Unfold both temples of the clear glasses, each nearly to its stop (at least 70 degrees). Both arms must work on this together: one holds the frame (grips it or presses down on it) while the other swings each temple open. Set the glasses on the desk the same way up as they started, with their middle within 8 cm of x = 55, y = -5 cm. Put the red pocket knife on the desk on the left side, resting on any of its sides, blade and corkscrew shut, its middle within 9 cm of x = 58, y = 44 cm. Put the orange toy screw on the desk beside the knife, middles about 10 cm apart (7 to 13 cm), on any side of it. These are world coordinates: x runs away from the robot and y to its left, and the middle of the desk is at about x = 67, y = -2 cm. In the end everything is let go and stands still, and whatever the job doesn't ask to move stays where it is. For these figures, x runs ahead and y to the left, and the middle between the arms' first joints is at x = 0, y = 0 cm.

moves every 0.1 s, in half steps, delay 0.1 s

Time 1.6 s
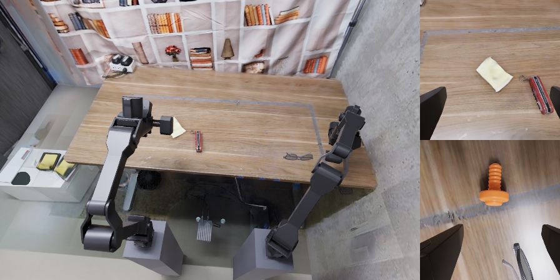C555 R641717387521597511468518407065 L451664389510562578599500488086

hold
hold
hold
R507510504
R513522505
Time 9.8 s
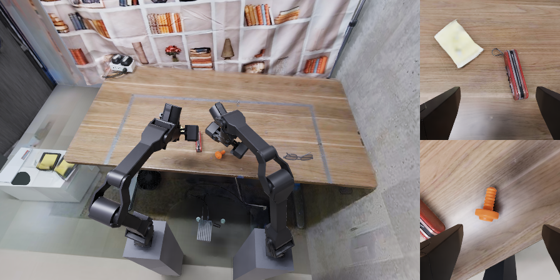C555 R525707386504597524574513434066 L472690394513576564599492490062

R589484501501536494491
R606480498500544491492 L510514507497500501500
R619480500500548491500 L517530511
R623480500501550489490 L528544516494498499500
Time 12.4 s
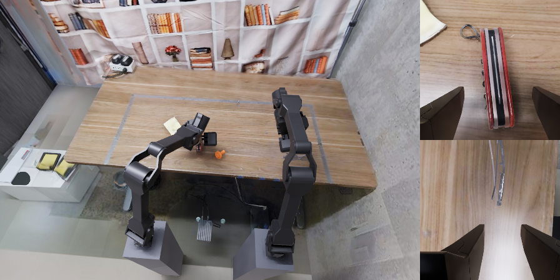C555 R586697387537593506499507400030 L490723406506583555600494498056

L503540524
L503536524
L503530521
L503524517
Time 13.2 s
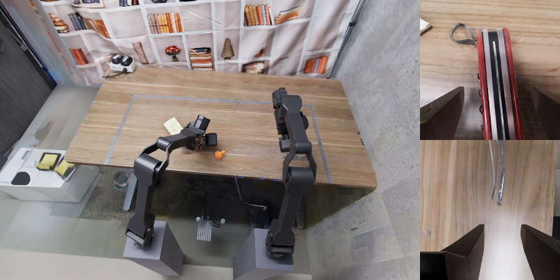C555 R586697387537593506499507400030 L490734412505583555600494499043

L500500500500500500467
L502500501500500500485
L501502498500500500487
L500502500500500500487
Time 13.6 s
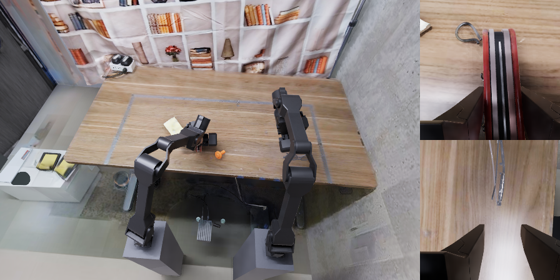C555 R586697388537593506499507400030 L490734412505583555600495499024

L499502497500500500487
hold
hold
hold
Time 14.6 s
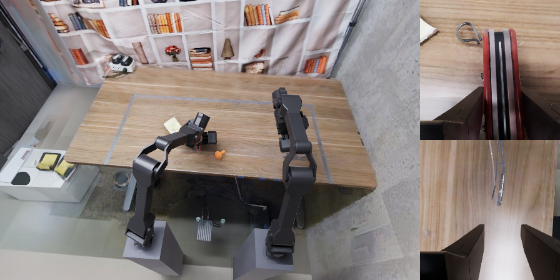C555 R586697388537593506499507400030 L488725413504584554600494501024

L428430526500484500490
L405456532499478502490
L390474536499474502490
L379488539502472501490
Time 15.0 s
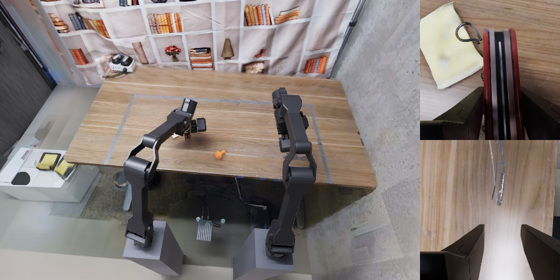C555 R586697388537593506499507400030 L470716420496584554599495516024

L375494542502472501490
L373498543500472500490
L373498543500472500490
L374496541499474502490
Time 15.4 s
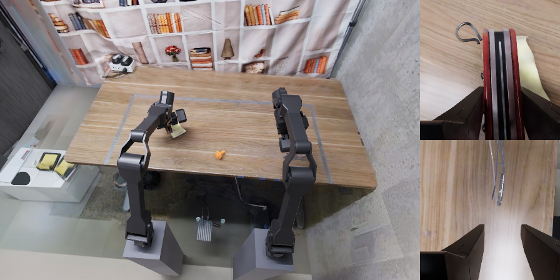C555 R586697388537593506499507400030 L445715428485584552594495535024

L373496543499474502490
L381502540502476501490
L389510538502478501490
L406528531499482502490
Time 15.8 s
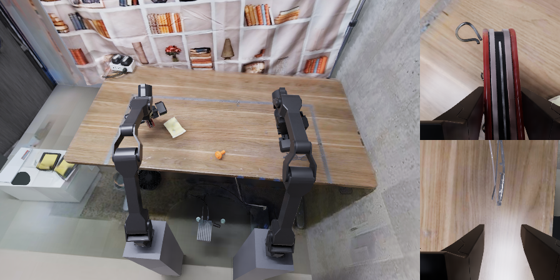C555 R586697388537593506499507400030 L420717436476584548586496550024

L421542527499486502490
L444558521499492502490
L457564514500494500490
L478554509
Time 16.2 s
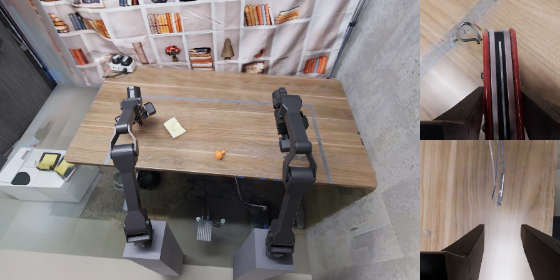C555 R586697388537593506499507400030 L408728440471584545582498557024

L488544505
L496522503
L499512502
L500506500500500500527
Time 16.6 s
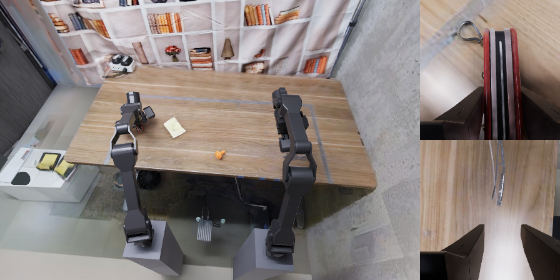C555 R586697388537593506499507400030 L407734441471584546582497557023

L498506499500500500527
L499504497500500500521
L500500500
hold
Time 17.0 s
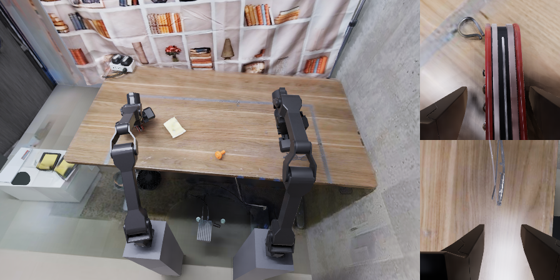C555 R586697388537593506499507400030 L406735440471584545582497557051

hold
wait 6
L505484489
L513464480
L522446466
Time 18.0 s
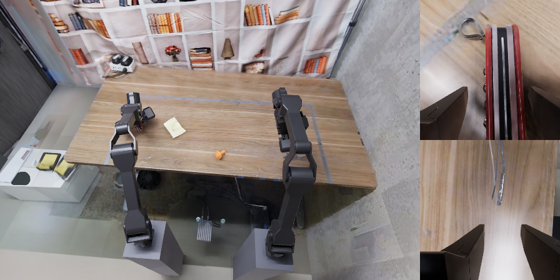C555 R586697388537593506499507400030 L408731439471584546582497557050

L526436462
L541434454497504501500
L554438451497510501500
L574452448495522502500
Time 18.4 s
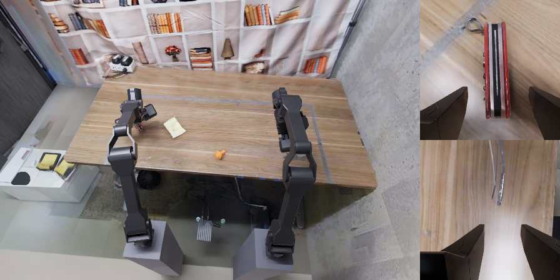C555 R586697388537593506499507400030 L415718431472584546584498554050

L588466446495530502500
L605484444492538503500
L616492445492544503500
L618498444492548503505
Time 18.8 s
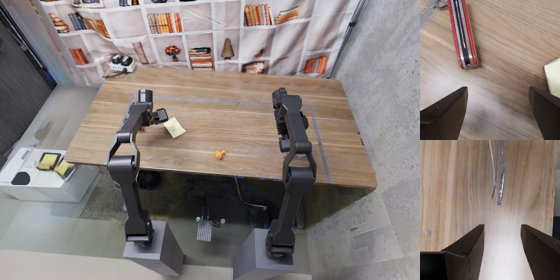C555 R586697388537593506499507400030 L435713420482586548595502532050

L621498443492550503505
L623498444492552503506
L623498444491554504500
L621496443494554504500
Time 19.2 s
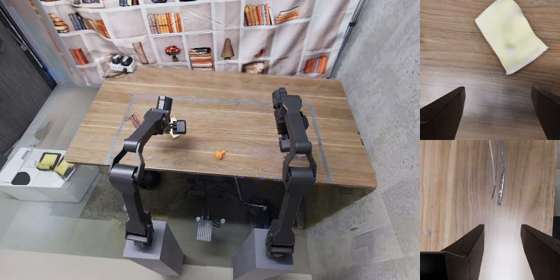C555 R586697388537593506499507400030 L460712408498589546600504497056

L621496443495554504500
L621498443495556504505
L619500442494556504505
L619500442495556504505
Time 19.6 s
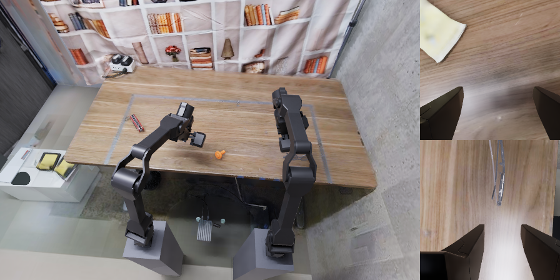C555 R586697388537593506499507400030 L484711397513590541591506459060

L621498443495556504500
L612506452498550504500
L598516462498542504500
L569534484497528501500
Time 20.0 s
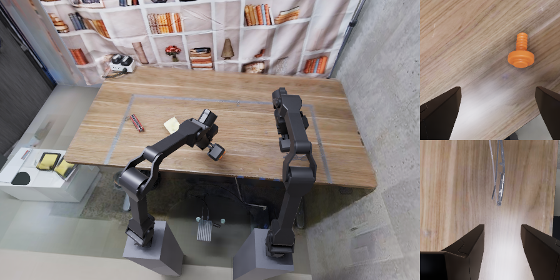C555 R586697388537593506499507400030 L506712387524591532571506430061

L549544500499516502500
L524540510
L516530508
L504514505
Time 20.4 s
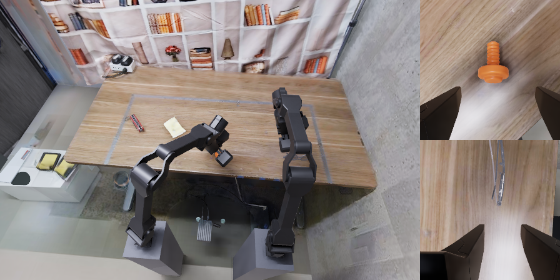C555 R586697388537593506499507400030 L513720387526592530566506425061

L499506502
hold
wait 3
L503510504
L505522507
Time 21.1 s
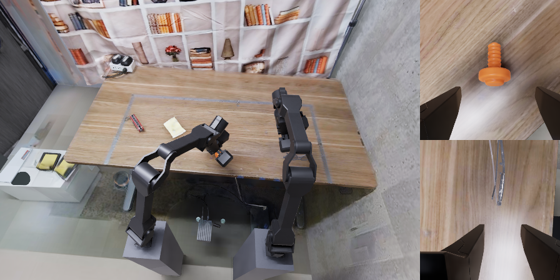C555 R586697388537593506499507400030 L513721387526592530566506425061

L510540512499500497500
L510550516
L511544514
L510536512
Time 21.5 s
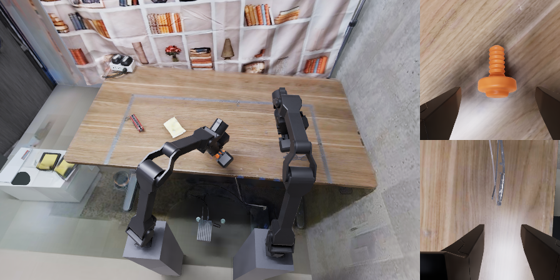C555 R586697388537593506499507400030 L515729390526592530567505426061

L509524509
L505518507
L503508504500498500460
L502502501500498500460
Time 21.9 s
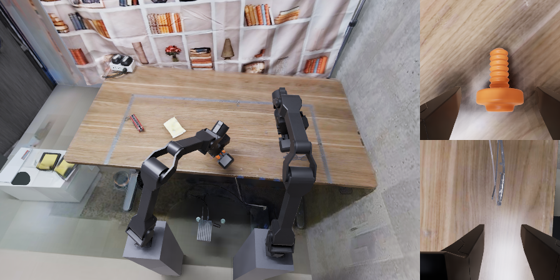C555 R586697388537593506499507400030 L516733391526592530567505426048

L500500500500500500474
L500500500500500500490
L500502500500500500492
L500502500500500500492
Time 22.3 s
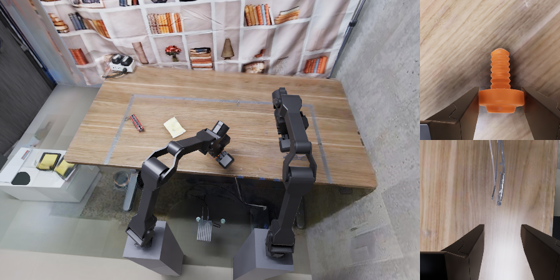C555 R586697388537593506499507400030 L516733391526592530567505426030

L500502500500500500492
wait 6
L498490499
L498482499501500503490
L482446504501498503490
L466418510500494500490
L442416517501486498490
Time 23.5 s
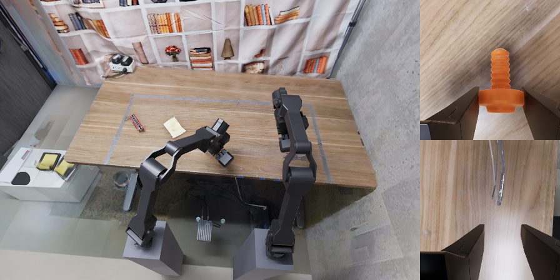C555 R586697388537593506499507400030 L512724392525592531569506427030

L426432518500482500490
L400460525500474500490
L384474529500470500490
L372492531498468499490
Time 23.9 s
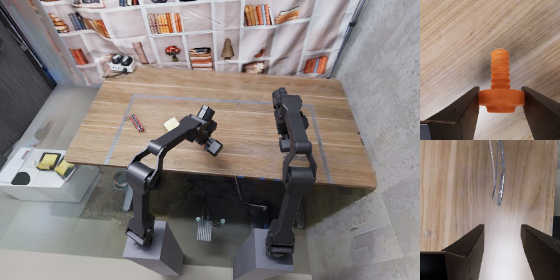C555 R586697388537593506499507400030 L494715398520592534579506439030

L369494532501466498490
L370498530501464498490
L370498530500464500490
L367498531498464499490
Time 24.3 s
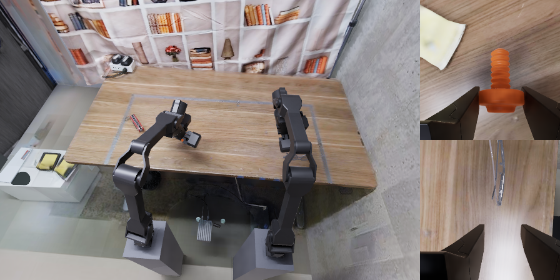C555 R586697388537593506499507400030 L468714404511592538592505461030

L366496533501464498490
L369498532501466498490
L369498532500466500490
L369498532500466500490
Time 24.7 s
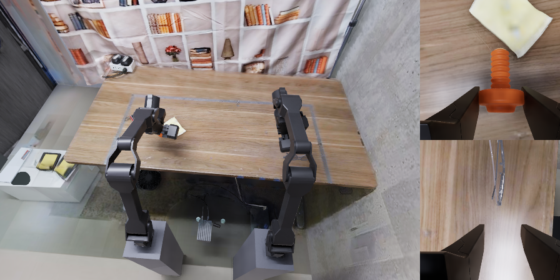C555 R586697388537593506499507400030 L441714411502592540599505484030

L369496532501468498490
L369498532499470497490
L369498532500470500490
L375504530500472500490
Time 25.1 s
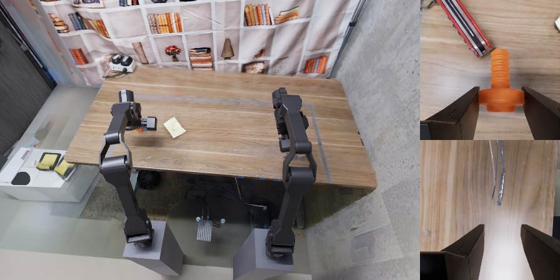C555 R586697388537593506499507400030 L415714417494592539600504506030

L382510530500476500490
L400526525501480498490
L416540520501484498490
L440558517500488500490
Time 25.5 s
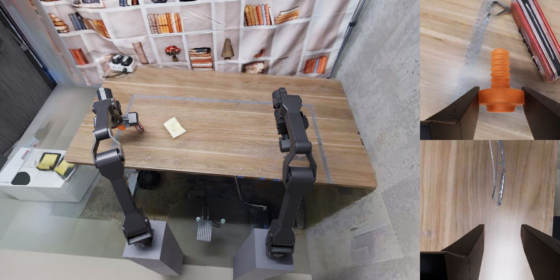C555 R586697388537593506499507400030 L394719422489592538598503521030

L455566513500490500490
L476560508
L487548503
L495528502
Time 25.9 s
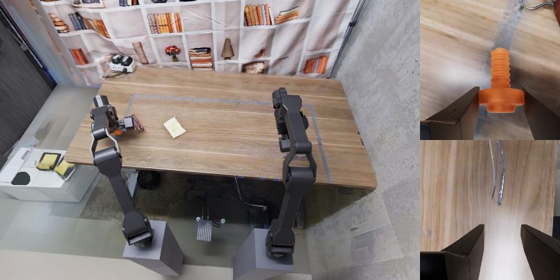C555 R586697388537593506499507400030 L388731424487592537597503525030

L497514501
L500504500501500498528
L500502500501500498528
L502500501500500500520
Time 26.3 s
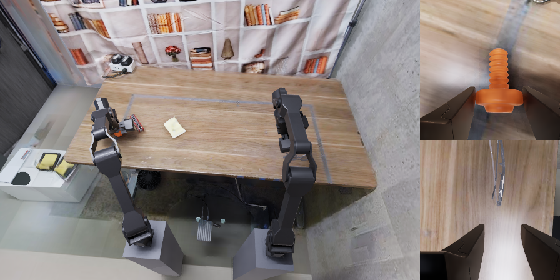C555 R586697388537593506499507400030 L388733424488592537597503525059

hold
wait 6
R508518502499504497500 L503480490
R517540502496508498500 L507458481
R529562501496512498500 L515438474501498498500
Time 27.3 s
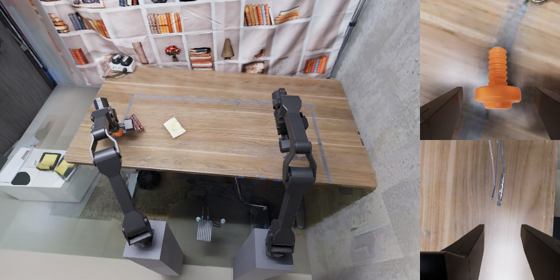C555 R587700388538592505497506400030 L388729422488592537597503525059

R535572502496516498500 L522426471
R535576502495516497500 L544428466505492491500
R534572504495514497500 L562430466509488487500
R526556502496510498500 L589442471511480479504
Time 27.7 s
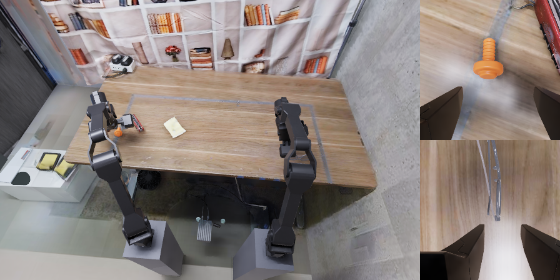C555 R594714388539592498487503401030 L395715416490591539595497531058

R520542501496508498500 L608450474514476473500
R511520501 L625460476513472466507
R504506502 L630464479512472463505
L632464480508474462507
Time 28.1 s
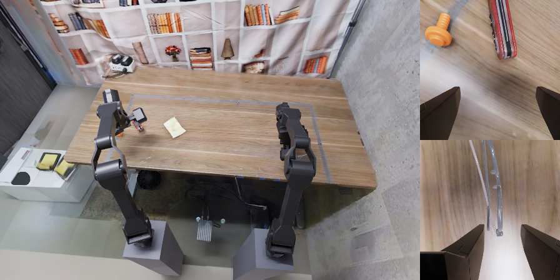C555 R596720388540592495483502401030 L419705412500589546585476547065

L633464480507476461505
L632464480503478459507
L632464480501480458505
L632462480498480456507
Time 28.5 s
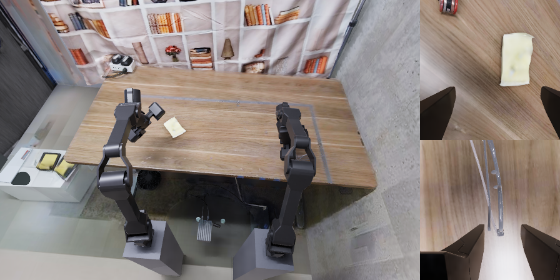C555 R596720388540592495483502401030 L445697408516585550567454558073

L633464478495482457500
L632462480490482457507
L632464480486484457500
L620466480486486461507
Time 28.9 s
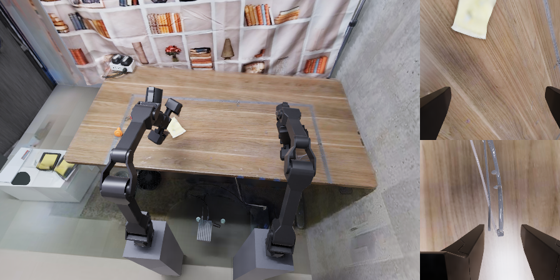C555 R597720388540592495483502401030 L471690404533581548543442569081

L604472481486488466500
L576478487488490476500
L559482490489494481500
L529492497496496491500
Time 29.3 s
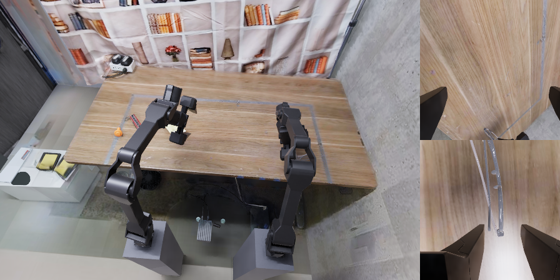C555 R597720388540591495483502401030 L488685401544578544527442577085

L511498497
L499502502
hold
hold
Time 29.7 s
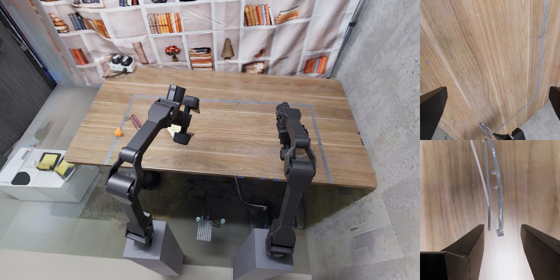C555 R597720388540591495483502401030 L490685401545578544525442578085

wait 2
R501506498
R506514496
R512524495502502501500
R513530496
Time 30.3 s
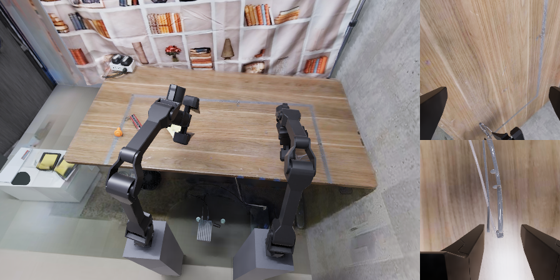C555 R597722388540592495482503402030 L490685401545578544525442578085

R514534498
R514534498
R514530498
R511528497
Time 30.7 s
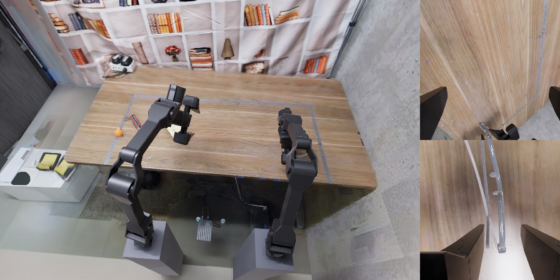C555 R600728387540592496482503402030 L490685401545578544525442578085

R507520499
R505514498
R503508499500500500470
R500504500499500502470
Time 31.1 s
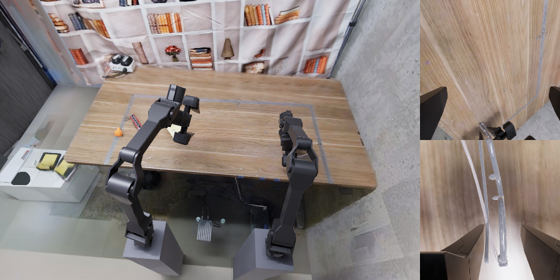C555 R602732387540592496482503402016 L490685401545578544525442578085

R500500500499500502484
R500500500500500500495
R499500502500500500495
R501502498500500500495
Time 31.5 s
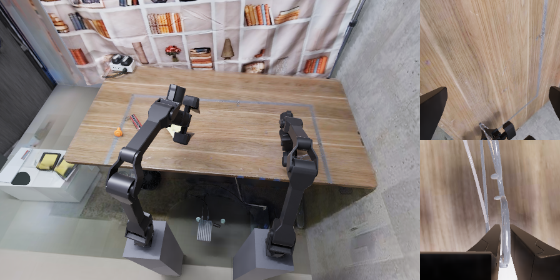C555 R602732387539592495481503402005 L490685401545578544525442578085

hold
hold
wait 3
R493486501
R487474500
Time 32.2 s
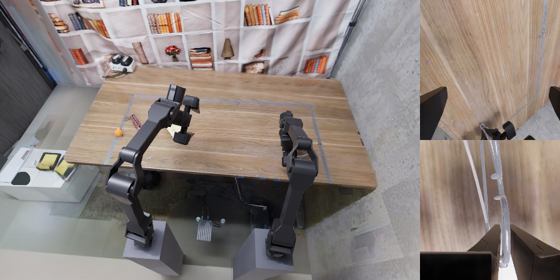C555 R602731387540592496482503402005 L490685401545578544525442578085

R482456504
R479446503
R470440507496478507495
R461436510494458512495
